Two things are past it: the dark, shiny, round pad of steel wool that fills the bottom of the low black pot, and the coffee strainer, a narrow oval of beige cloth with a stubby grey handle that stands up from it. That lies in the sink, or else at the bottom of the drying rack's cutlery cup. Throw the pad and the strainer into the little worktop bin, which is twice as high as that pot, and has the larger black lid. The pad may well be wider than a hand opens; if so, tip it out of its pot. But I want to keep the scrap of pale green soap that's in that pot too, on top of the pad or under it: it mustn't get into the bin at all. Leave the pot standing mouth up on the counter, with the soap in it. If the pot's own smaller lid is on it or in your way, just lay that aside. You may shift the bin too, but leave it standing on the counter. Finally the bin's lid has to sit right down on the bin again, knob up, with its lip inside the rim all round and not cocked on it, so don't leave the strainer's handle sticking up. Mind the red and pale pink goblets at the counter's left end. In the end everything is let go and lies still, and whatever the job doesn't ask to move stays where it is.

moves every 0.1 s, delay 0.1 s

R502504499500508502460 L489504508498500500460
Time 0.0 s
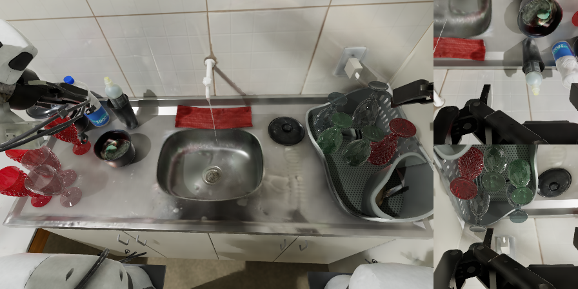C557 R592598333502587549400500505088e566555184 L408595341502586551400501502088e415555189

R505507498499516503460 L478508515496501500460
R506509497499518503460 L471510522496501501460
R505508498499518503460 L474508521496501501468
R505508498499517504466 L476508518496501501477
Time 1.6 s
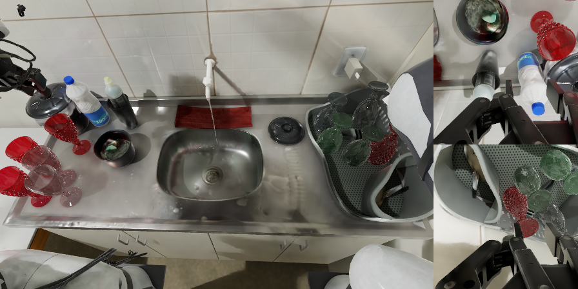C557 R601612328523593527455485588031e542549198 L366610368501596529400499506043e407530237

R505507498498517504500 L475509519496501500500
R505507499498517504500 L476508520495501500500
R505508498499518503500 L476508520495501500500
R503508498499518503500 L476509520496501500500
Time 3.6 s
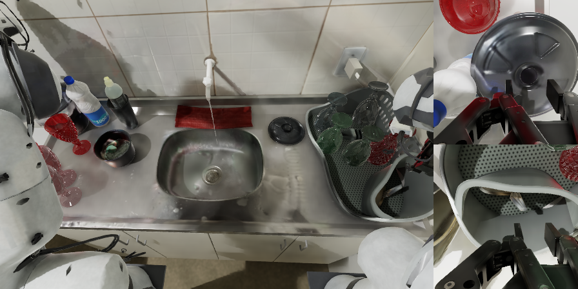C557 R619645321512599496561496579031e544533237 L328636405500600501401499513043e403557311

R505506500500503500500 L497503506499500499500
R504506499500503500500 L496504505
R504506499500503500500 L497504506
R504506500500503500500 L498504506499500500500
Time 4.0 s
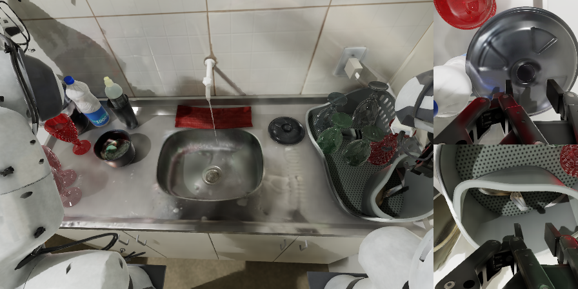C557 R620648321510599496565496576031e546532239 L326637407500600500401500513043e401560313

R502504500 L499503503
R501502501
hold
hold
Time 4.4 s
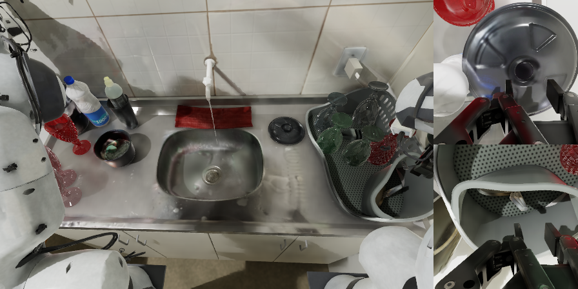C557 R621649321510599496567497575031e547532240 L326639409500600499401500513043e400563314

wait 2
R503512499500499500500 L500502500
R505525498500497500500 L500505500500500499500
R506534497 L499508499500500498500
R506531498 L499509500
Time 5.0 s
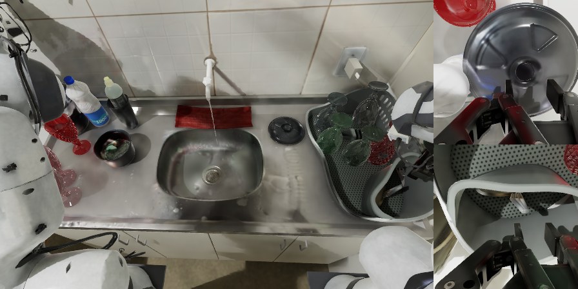C557 R622655320510599496565497576031e551531243 L326640408501600499401501513043e400563314

R504528499 L499508500500501498500
R503529500 L500507501
R503529499 L498508501500500499500
R504525499 L499507501
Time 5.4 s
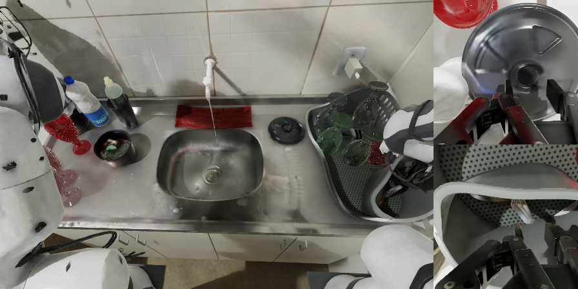C557 R624668320510599496565497576031e561529251 L326643408504600499401504513043e398564315

R503518499 L499505501500500499500
R502514500 L499508501
R501512500 L499511500
R501511500 L499512501
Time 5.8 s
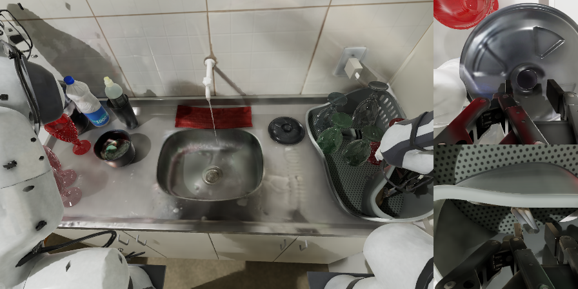C557 R625675319510599496565497576031e569528256 L325646408505600499401505513043e398565315

R501510499 L500509501
R501508499 L499507501
R501507500 L500507501
R501506500 L500507501
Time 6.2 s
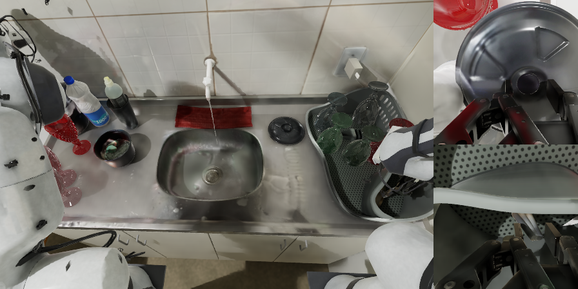C557 R625679319510599496565497576031e574529259 L325649408505600499401505513043e398566316

R501504500500500500468 L499506501
R500502500500500500468 L499505501
R500500500500500500470 L499504501501500500460
R500500500500500500478 L500503500501500500460
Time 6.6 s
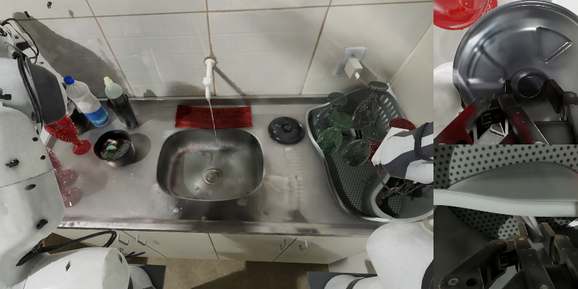C557 R625680319510599496564497576021e576529259 L325651408505600499401505513042e398566316

R500500500500500500479 L500501500500500500460
R500500500500500500479 L499502500500501500468
L499503500500501500474
L499503500500500500474
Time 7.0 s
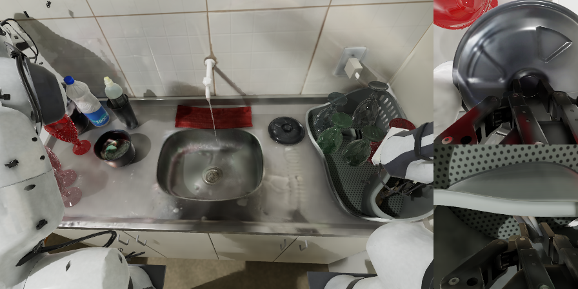C557 R625680319510599496564497576020e576529259 L326651408505600500401505513026e398566316

L499502500500500500474
L499502500
L499502500
L499502500
L499502500
L499502500
L499502500
L499502500
L499502500
R502492496 L499497500500500503490
R504484492 L498492500500500505490
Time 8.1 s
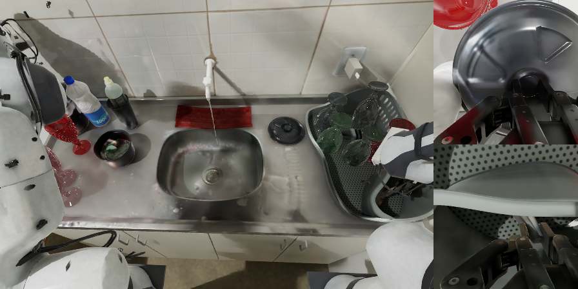C557 R625680319510599496565497576020e574529259 L325651408505600500401505513026e398566316

R505474488499500498490 L497489499500500505490
R503472487499500496482 L496488498
R502471488500500496483 L491487495
R502471488500500496484 L490486493
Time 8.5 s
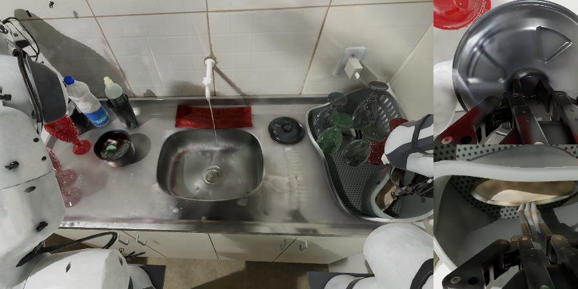C557 R628670315514599495565494576016e561529252 L323648408500600500401500513026e399564315

R500467493500500498484 L495486487500498500490
R499464497 L499487481
R498470500 L502491482500498500490
R499471500 L502492481500497500490
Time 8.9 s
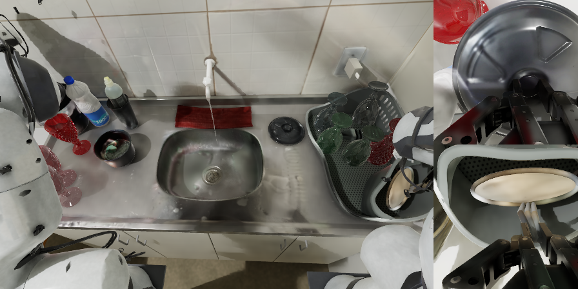C557 R628656312518598495564492576016e547532242 L321644402501600500401501510026e399560312

R499469500 L502493478500496501490
R499470501 L503492479
R489473502500496501490 L506491476500497500490
R481475504500493501490 L507492472500496500490
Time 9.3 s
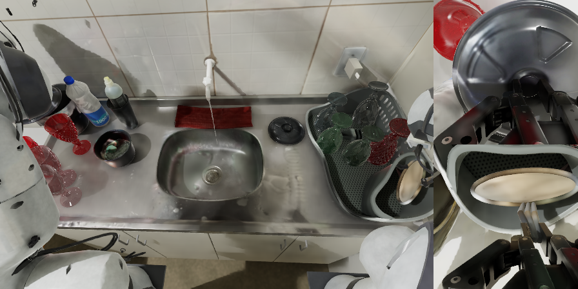C557 R628645312518598495564492577016e540535235 L322642394500600499400500506026e403553307

R470481506500490501490 L510492469500495500490
R465491507500488501490 L515492469501495500490
R465502508500488501490 L518494472500495501490
R466500508501488501490 L519496473500495501490
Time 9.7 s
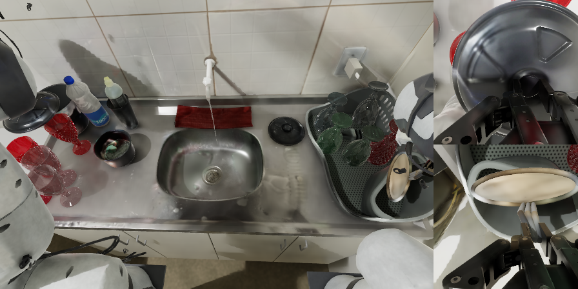C557 R616639314518598497551494586016e536539225 L327639382501600499400501498026e407544297

R465499508500487501490 L523496476500495501490
R465500508500487501490 L523496477501495500490
R465502509500488501490 L525498477501495500490
R465503509500488501490 L525498477500495500490
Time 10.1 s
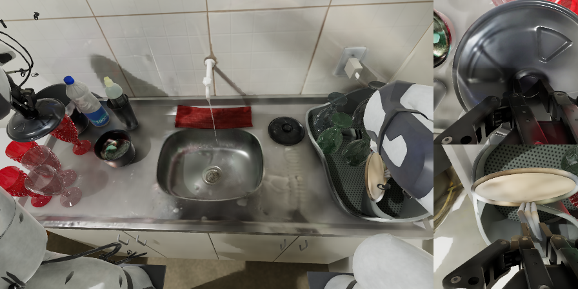C557 R602639317518598500534494594016e535542216 L337639373501600500400501490026e410536285

R466504509500487501490 L525498479500496501490
R466505509500487501490 L525498480500496501490
R467506510501488501490 L525499479500495500490
R466507511500488501490 L526499479500495500490
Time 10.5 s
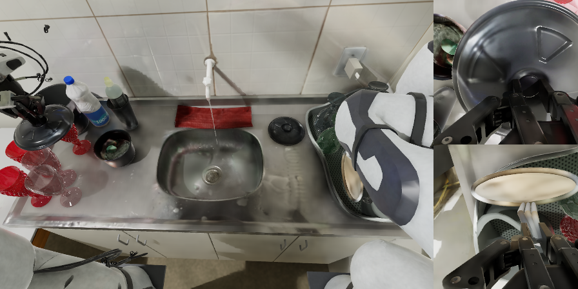C557 R588641321517599502515495599016e538543211 L347639365500600499401500483026e410531271

R467508511500487501490 L526499480501496500490
R467508512500487501490e506496501 L527500480501496501490
R467507512500488501490e505496502 L526501480501495500490
R466507511500488501490 L526501481500495500490
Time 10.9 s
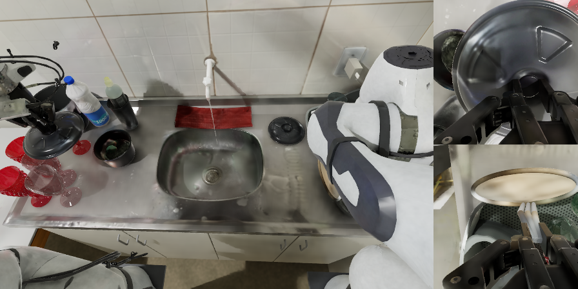C557 R574645324516599505496496600016e542542210 L359639357501600500403500476026e408529257

R466507512500487501490 L526502482500496500490
R467508512500487501490 L526503482500496501490
R467508512500488501490 L527504482501495501490
R467508512500488501490 L526505483501495500490
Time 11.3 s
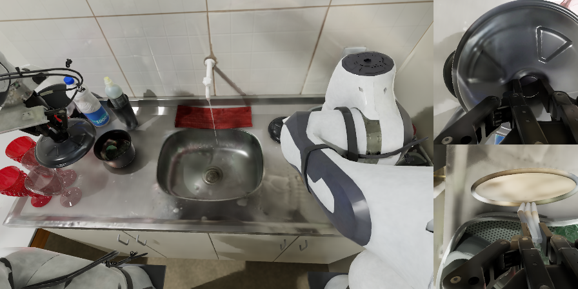C557 R561648328515599507477496597016e545539212 L370641350501600499405500469026e407529246

R466508511500488501490 L527506484501495500490
R466507511500488501490 L526506485500495501490
R466507511499487501490 L527506485500496501490
R467507511499487501490 L527506485500496500490
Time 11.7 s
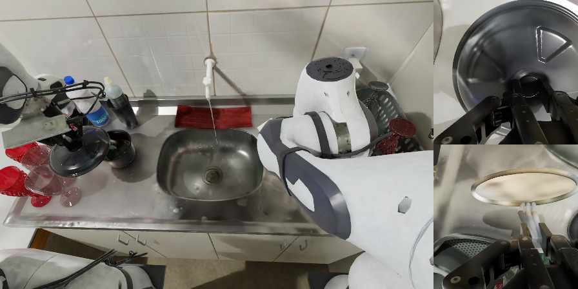C557 R546651332512599509460497591016e548536219 L382644344500600499407500462026e408530237

R468508512500488501490 L527507485501495500490
R468507512500488501490 L527508486501495500490
R467508511499487501490 L527508486501496501490
R467507512499487501490 L527508487500496501490
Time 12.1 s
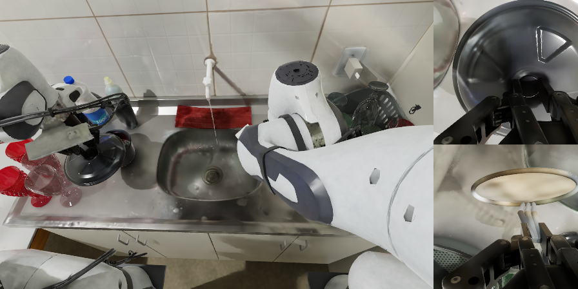C557 R533655336510599510443497582016e550533228 L393647338501600499410500456026e409531231

R469507513500488500490 L527509487501495500490
R469507512500488500490 L526510487501495500490
R468508512500488500490 L525514487501495500490
R468508512500488501490 L523517489500495500490
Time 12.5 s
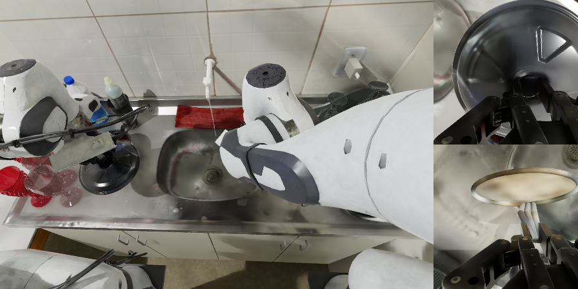C557 R519658339507599511428497570016e552530240 L404652333500600500414500450026e410531228

R468508513499488501490 L519523493
R468507512499488500490 L515526495
R468507513500488500490 L509530497
R469508512500488500490 L506530498
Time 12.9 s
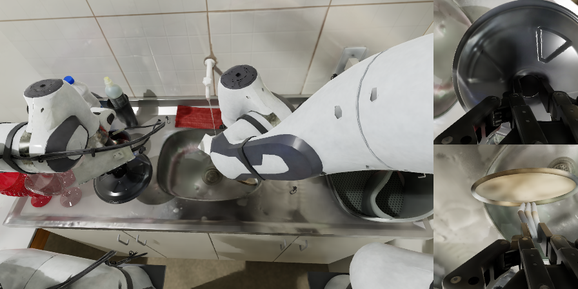C557 R505661343504599512416497555016e558530257 L411662330500600499415500447026e411530233

R469509512500488501490 L502531501
R469508513499488500490 L502531502
R471506511500489499490 L501529502
R475505509500492499490 L501524501
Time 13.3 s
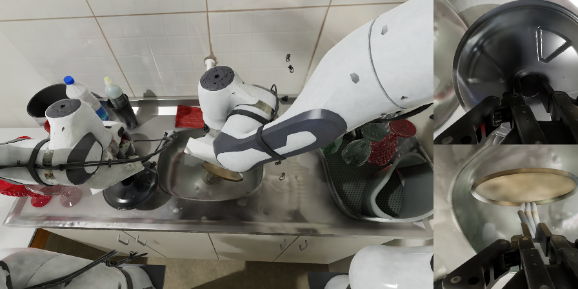C557 R491665347501599511408496538016e569535279 L412675330500600499415499447026e413528247

R482505508500493499490 L501517501
R492504506500496500490 L501508501
R493503505500497500490 L501508501
R492502504500496499490 L501509501
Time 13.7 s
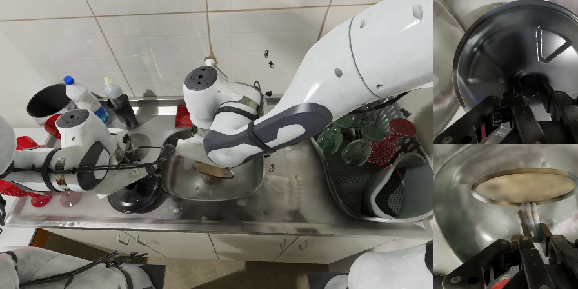C557 R484666349500599511405496530016e568540287 L412682330500600499415500447026e415528258

R489503504500496499490 L501512500
R492503504500497499490 L502509501
R495503504500497500490 L501505502
R495503503 L500505501
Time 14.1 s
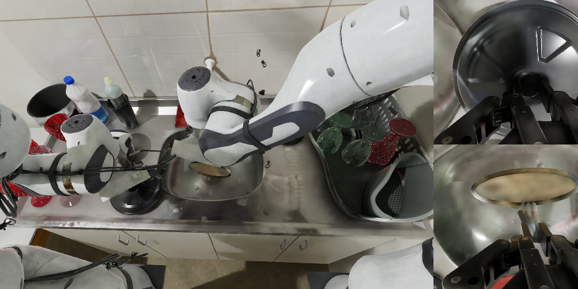C557 R480667350500599512403497525016e568542290 L412686330500600499415500447026e416529264

R494503503499497500490 L500506501
R494503503500497499490 L501507501
R497502502 L501504501501500500518
L501501501500500500518
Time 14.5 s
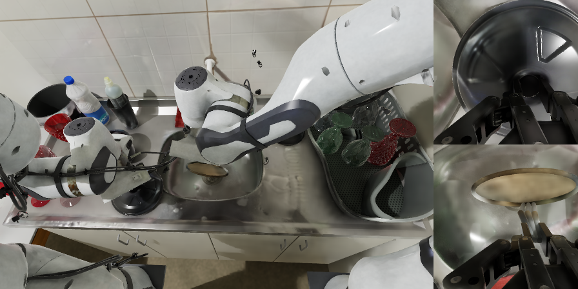C557 R478668351499599511402496522016e567543292 L412689330500600500415500447026e417529268

L501499501500500500518
L501498501500500500512
hold
hold
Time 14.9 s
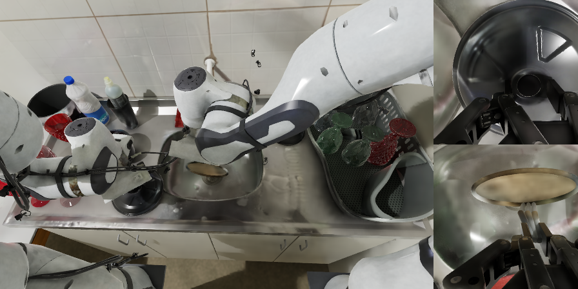C557 R478668351499599511402497522016e567543293 L412689330500600500416500446044e417529269

hold
hold
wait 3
R497508501500499498490 L498486502500497500500
R494517501500499497490 L497471504500495500500
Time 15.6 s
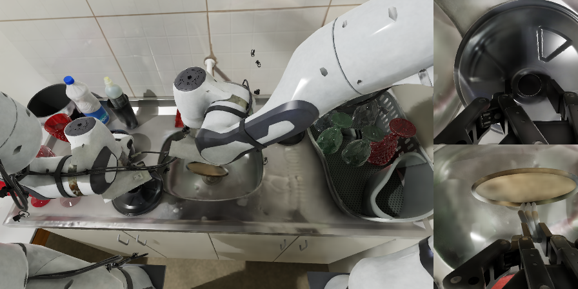C557 R478668351500599511402498521016e566544293 L413688330500600500416500446044e417529266

R491519500499499497490 L495467504500495500500
R493520502499499496490 L492472507500491500500
R494521503500499495490 L491476513500486500500
R493517501500499497490 L493482512499491500500
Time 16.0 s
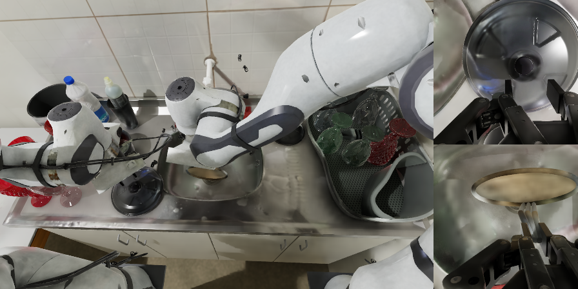C557 R476676351506599511402503520016e562549298 L410676333500600501424501436044e413528252

R492518500500499497490 L490487514499490500500
R494520503500499496490 L487492519500485500500
R490528500500498494490 L481493528500484500500
R489529501500498494490 L482497528499485500500
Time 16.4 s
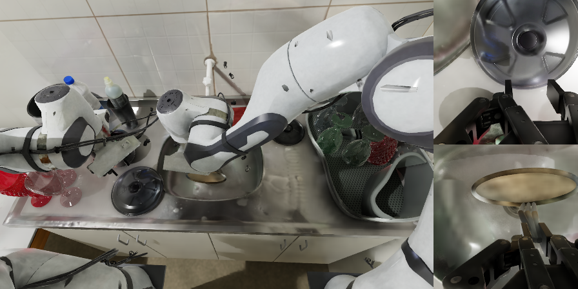C557 R473685351512599511402509518016e556555303 L404670340500600501438501422044e413528252

R492526503500499495490 L481502528499486500500
R492526503499499496490 L481502528500486500500
R494528502499499497490 L481501528500486500500
R495528501500499498490 L481501527500486500500
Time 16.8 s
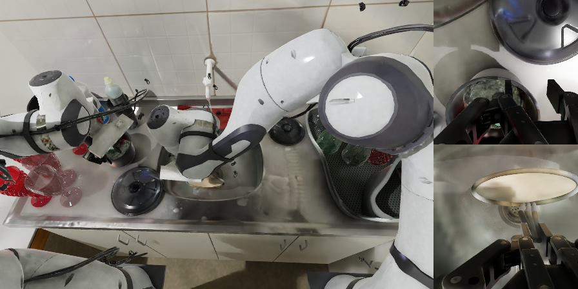C557 R470696351519598512403517515016e548563308 L396670351500600500457500410044e414529263

R497525500 L483502526499487500500
R497522500 L486502522500489500500
R498517501 L489501518500491500500
R499509501 L494501509500495499500
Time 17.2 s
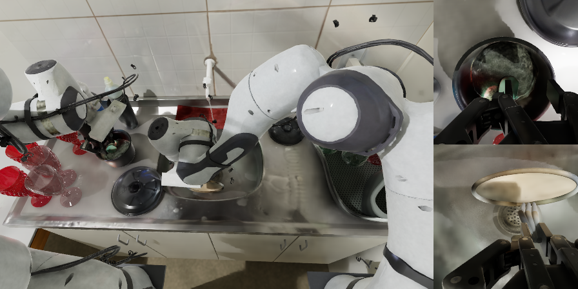C557 R469706351520597512403518515016e544570310 L389670360500600500474500403044e415531272

R499508500 L495501508500497499500
R499510500 L495501509500496499500
R499513500 L494502510500495500500
R498511500 L496502508499496500500
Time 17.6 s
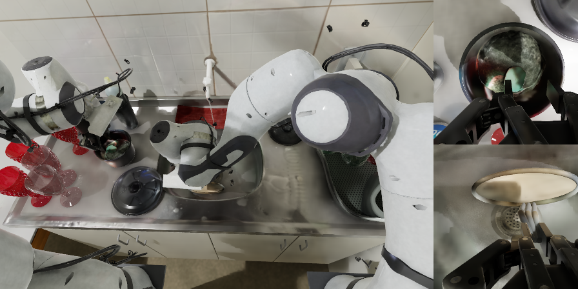C557 R469710351520597512403518515016e543572311 L386670364500600500480500402044e415532276

R498507500 L497502507500497500500
R499507499 L496501507500497500500
R499509500 L496502507500497500500
R499508500 L496501507
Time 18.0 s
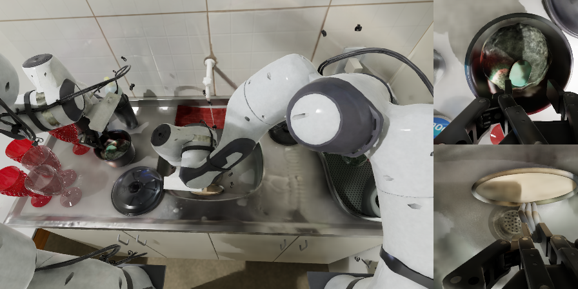C557 R469713351520597512403518515016e542574312 L384671366500600500485500401044e416532278

R499505500500500500522e495501499 L499501504
R499502499500500500522
R499502499499500500522
R499501499499500501514
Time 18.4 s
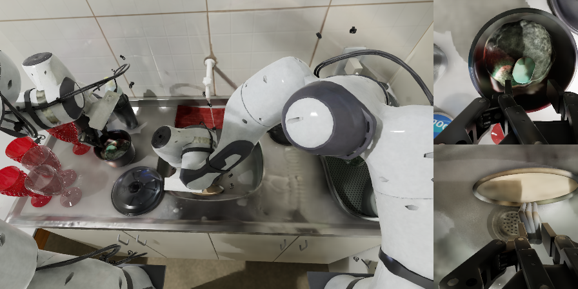C557 R469714351520597513403519515027e541575312 L383671367500600500486500401044e416533280

R500500500499500501506
R499501498
hold
hold
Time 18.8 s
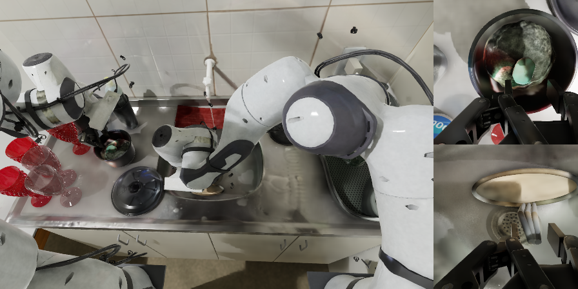C557 R469714351520597512403518515038e541575312 L384671367500600500486500401044e416533280

hold
hold
R500485500 L500503500500502500506
R500470500 L500505500500505500506
R502463500 L500506500500506500505
